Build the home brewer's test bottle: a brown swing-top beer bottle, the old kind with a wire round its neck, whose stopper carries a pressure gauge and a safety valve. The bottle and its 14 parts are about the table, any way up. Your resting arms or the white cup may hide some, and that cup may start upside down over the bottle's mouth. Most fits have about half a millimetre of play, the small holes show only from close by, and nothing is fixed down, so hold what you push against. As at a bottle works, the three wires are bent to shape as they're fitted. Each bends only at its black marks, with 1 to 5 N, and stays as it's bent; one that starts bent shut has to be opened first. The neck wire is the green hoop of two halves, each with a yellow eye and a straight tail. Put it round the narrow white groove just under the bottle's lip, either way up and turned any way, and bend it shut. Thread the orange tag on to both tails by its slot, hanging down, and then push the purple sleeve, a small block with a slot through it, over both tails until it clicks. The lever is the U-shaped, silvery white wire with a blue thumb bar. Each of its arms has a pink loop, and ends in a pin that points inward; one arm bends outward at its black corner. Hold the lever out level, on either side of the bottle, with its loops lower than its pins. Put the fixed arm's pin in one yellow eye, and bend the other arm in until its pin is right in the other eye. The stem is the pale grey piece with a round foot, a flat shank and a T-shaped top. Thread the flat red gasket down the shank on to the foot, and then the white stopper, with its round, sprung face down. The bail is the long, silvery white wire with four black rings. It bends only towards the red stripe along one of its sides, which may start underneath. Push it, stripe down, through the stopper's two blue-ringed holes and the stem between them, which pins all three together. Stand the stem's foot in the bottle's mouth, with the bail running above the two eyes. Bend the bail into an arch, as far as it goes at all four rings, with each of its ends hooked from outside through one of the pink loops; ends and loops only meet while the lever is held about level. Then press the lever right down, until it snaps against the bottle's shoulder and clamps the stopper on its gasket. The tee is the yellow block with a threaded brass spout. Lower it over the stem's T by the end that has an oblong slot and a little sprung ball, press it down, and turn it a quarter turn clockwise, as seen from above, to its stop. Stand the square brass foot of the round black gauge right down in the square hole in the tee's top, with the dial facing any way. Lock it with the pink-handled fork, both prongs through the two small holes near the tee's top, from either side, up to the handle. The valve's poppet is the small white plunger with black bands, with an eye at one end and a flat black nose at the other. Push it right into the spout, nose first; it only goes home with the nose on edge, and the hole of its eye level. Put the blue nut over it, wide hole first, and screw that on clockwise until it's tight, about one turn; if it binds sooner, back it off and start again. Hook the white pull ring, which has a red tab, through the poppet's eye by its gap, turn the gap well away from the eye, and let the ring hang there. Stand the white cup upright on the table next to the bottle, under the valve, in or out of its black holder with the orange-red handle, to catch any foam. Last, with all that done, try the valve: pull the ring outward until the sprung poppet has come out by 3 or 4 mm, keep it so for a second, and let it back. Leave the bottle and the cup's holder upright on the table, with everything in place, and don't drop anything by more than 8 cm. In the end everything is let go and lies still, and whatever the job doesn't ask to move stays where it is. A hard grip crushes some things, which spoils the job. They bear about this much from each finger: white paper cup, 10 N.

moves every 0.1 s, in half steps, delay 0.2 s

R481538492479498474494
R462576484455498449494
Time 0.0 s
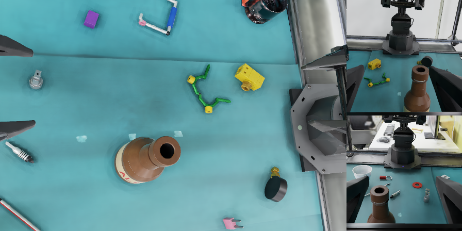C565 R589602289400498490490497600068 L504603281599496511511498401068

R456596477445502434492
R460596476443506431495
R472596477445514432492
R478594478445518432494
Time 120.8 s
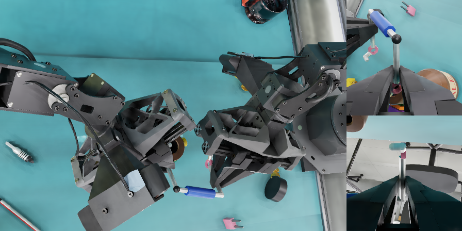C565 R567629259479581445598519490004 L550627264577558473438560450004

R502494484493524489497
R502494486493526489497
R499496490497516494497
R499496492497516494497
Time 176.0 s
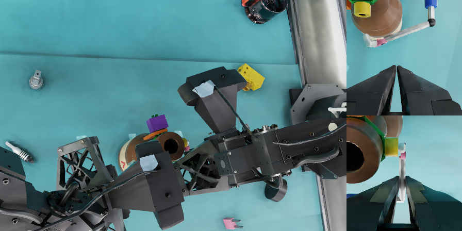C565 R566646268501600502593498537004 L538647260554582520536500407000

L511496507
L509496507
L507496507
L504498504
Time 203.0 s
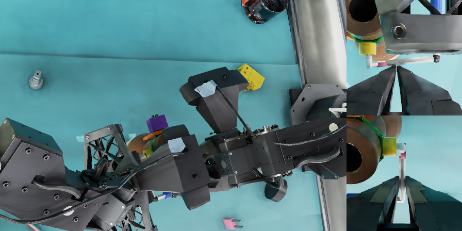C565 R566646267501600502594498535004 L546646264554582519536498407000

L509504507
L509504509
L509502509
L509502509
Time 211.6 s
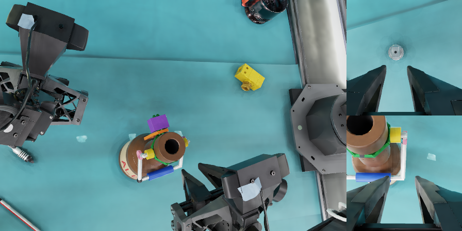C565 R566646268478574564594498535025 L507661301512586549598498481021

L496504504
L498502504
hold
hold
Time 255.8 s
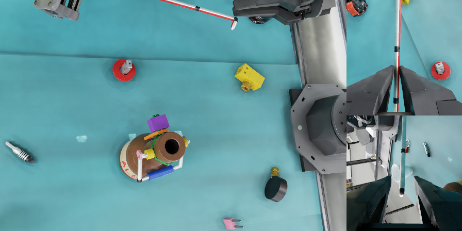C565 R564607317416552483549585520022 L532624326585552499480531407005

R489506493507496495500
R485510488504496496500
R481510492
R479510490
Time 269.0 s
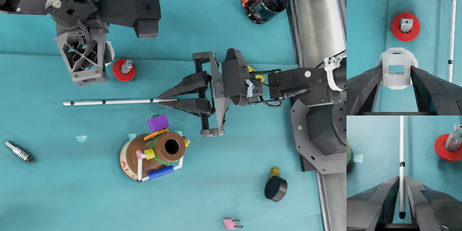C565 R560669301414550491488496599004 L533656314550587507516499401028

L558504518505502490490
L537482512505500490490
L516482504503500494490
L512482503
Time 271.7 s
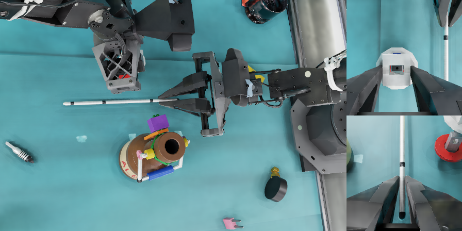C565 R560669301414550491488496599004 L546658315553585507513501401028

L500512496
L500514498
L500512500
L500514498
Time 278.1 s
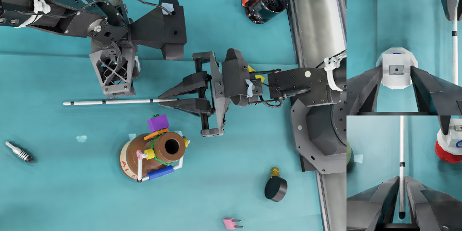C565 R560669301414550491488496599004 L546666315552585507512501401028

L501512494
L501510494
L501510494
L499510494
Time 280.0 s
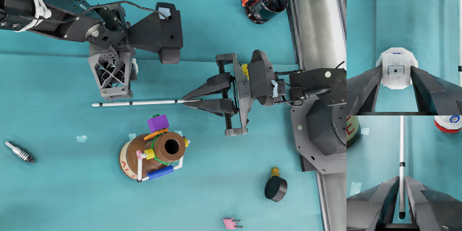C565 R573669302414550491487497599004 L546669315552585507512501401028

R560500523
R556500522
R560500521
R553500528
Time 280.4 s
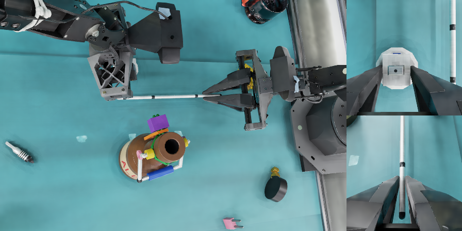C565 R584668305414550491487495599004 L546669315552585507512501401028

R543500531
R528502535
R518502540
R510502533
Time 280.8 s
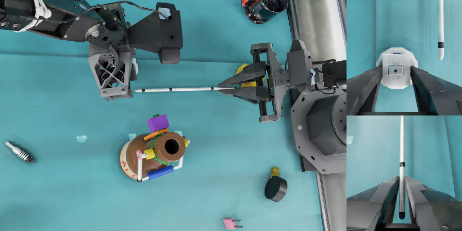C565 R591668310414550492487494599004 L546669315552585507512501401028

R503502528
R499502526
R499502526
R499504524
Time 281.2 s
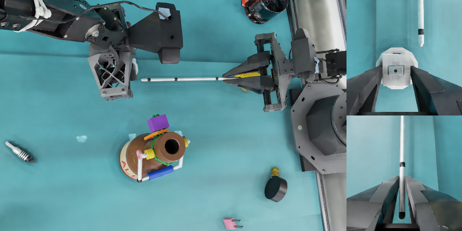C565 R594668316414550491487494599004 L546669315552585507512501401028

R500502522
R500502522
R496502518
R492502515
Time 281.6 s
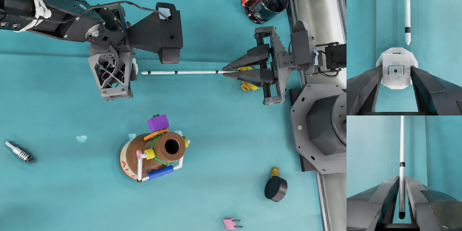C565 R594668319414550491487494599004 L546669315552585507512501401028

R495504510
R497504508
R497504506
R499504506
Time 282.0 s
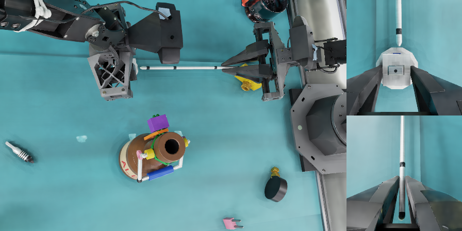C565 R593668321414550491487494599004 L546669315552585507512501401028

R500502504
R500502502
R500502504
R500502504
hold
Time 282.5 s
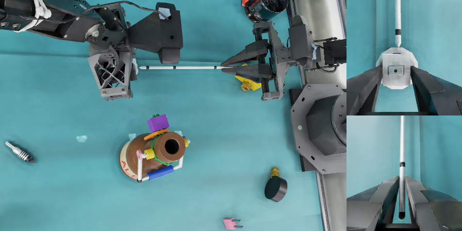C565 R593668321414550491487495599004 L546669315552585507512501401028

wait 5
R498500500
R496500500
R494500499
R494500499
R494500495
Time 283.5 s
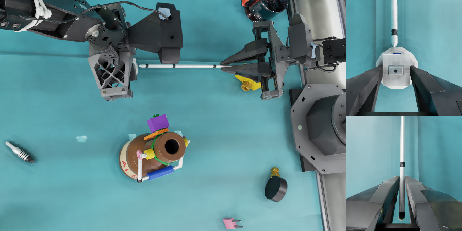C565 R593668322414550492488495599004 L546669315552585507512501401028

R492500495
R492500497
R494500495
R494500495
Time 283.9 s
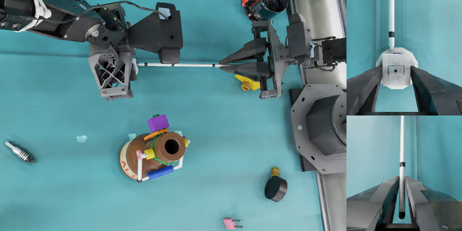C565 R592668322414550492488495599004 L546669315552585507512501401028

R494500495
R494500495
R494500495
R494500495
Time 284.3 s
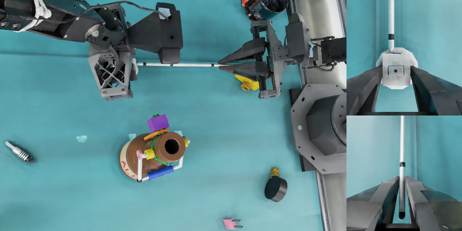C565 R591668322414550492488495599004 L546669315552585507512501401028

R494500495
R494500495
R494500495
R496500498
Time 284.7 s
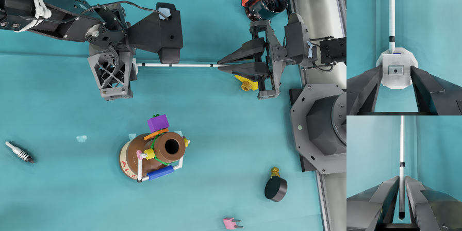C565 R591668322414550492488495599004 L546669315551585507512501401028

R496500498
R494500497
R492500497
R492498497
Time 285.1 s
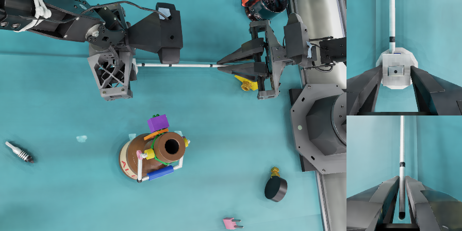C565 R591668322414550492489496599004 L546669315551585507512501401028

R492496497
R492496497
R490496497
R490496497
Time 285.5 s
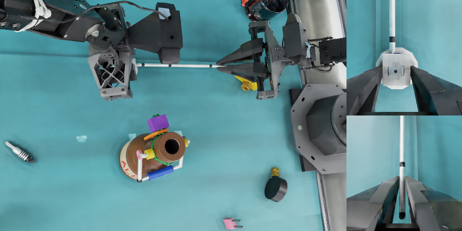C565 R591669322414551493489496599004 L546669315551586507512501401028

R490494497
R488494497
R486492497
R488494497
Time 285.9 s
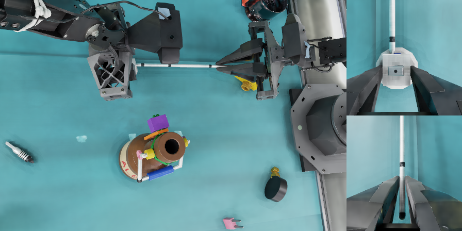C565 R591669322414551493489496599004 L545669315551586507512501401028

R488492497
R490492495502494504496
R488492497502496504496
R488492497
R490490495
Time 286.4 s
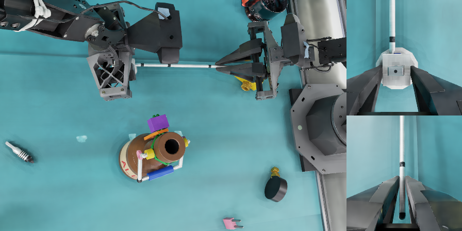C565 R590669322415552493489496599004 L545669315551586507512501401028

R490490497
R490490497
R490490495502496504496
R490490495
R488490497502496504496 L504498500
R490490495502496504496 L504498500
R490490497502496504496
R492490497502496504496
R494490497502496504496
R496490498504496504496
R498490500504496504496
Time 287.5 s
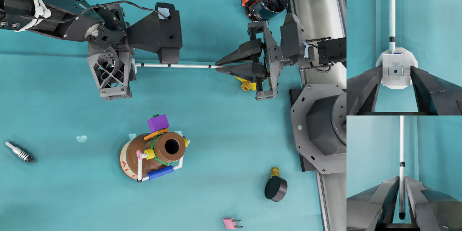C565 R590670322415552492489497599004 L545669315551586507512501401028

R498490500504496504496
R500490500
R502490500
R504492502
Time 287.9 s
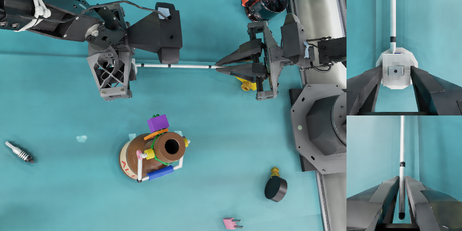C565 R590669321415552492488497599004 L545669315551586507512501401028

R506492505
R508494505
R508494505
R506494503
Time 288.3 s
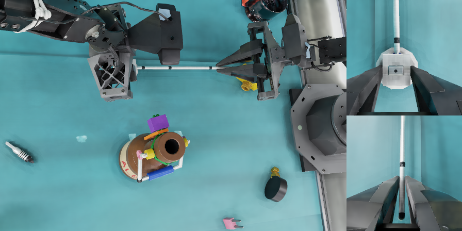C565 R591669321415551490486496599004 L546669314552585507511502401028

R506496503
R504496502
R506496503
R504498500
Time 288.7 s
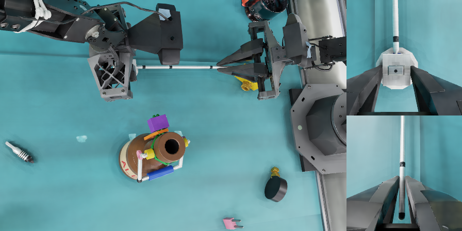C565 R591669321414550490486496599004 L546669314552585507511502401028

hold
hold
hold
hold
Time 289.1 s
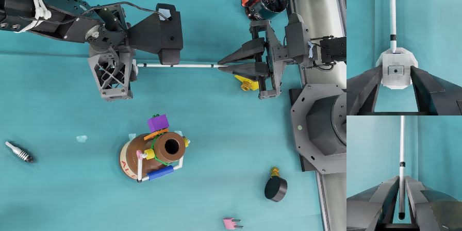C565 R591668322414550491487495599004 L546669314552585507511502401028

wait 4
R502502498500500498496
R502502496
R502504496498500496496
R502504496499500494496
R502502496
R500502496
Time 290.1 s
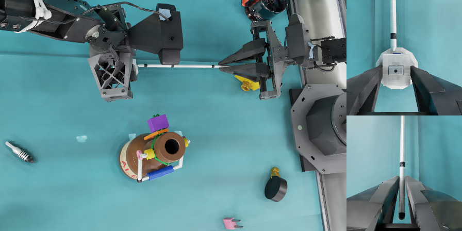C565 R592668322414551492487495599004 L546669314552585507511502401028

R499500494
R499500494
R498500496
hold
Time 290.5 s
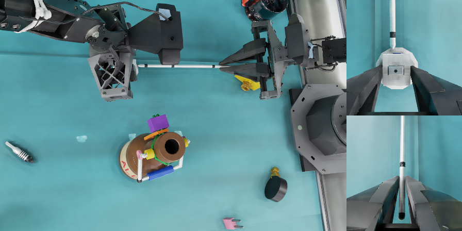C565 R592669321415552492487495599004 L546669314552585507511502401028

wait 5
R498500500
hold
hold
R496500502
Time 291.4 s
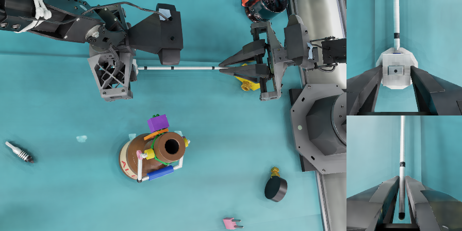C565 R592669321416553491487496599004 L546669314552585507511502401028

R496500502
R496500502
R496500502
R496500502
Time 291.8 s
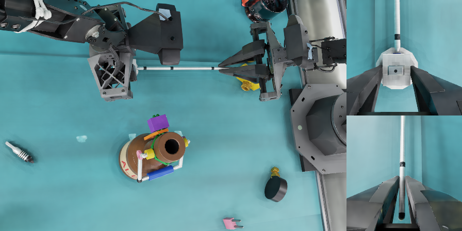C565 R592669321415553491487496599004 L546669314552585507511502401028

R496500502
R494500501
R494500501
R496502500
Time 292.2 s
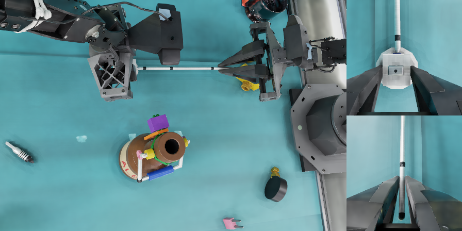C565 R591669321415553491487496599004 L546669314552585507511502401028

hold
R496500502
hold
hold
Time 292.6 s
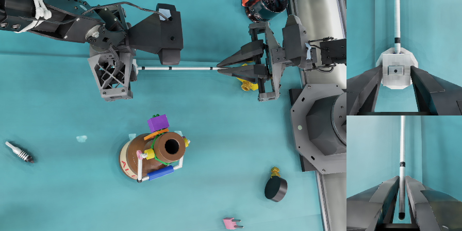C565 R591668320415553491487496599004 L546669314552585507511502401028

R496502500
hold
R496500500
hold
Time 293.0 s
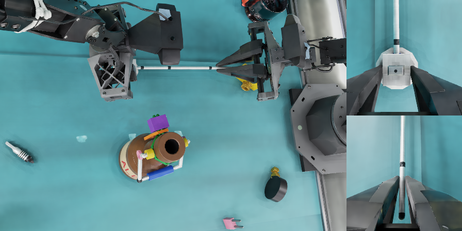C565 R590669321415553491487496599004 L546669314552585507511502401028

hold
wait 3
R498500500
R496500500
R494500499
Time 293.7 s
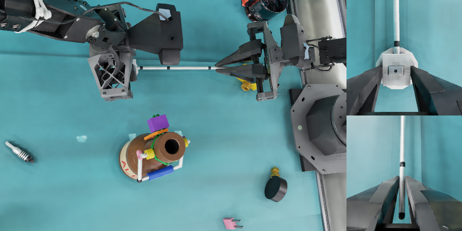C565 R590669321416553491487496599004 L546669314552585507511502401028

R494500499
R494500499
R494500499
R494500499
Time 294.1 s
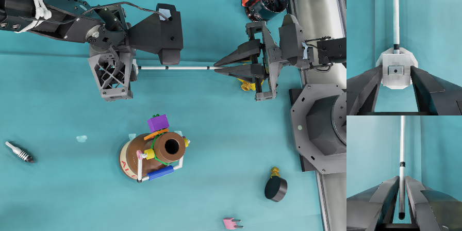C565 R589669320415553491487496599004 L546669314552585507511502401028

R496500500
R496500500
R496500500
R494500499
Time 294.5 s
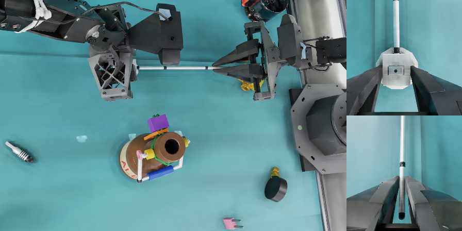C565 R588669320415553491487495599004 L546669314552585507511502401028

R494500499
R494500499
R496502500
R496500500
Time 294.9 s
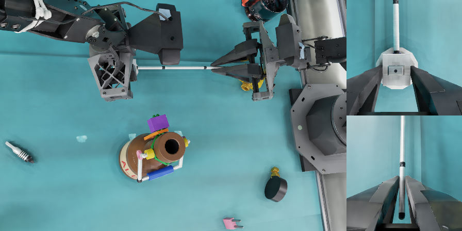C565 R587669320416553491487495599004 L546669314552585507511502401028

R494500499
R494500499
R494500499
R496500500
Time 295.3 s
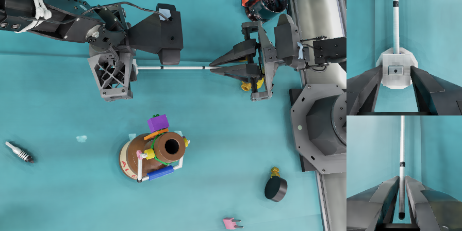C565 R586669320415553491487495599004 L546669314552585507511502401028

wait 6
R498500500
R496500498
R494500497
R494500499
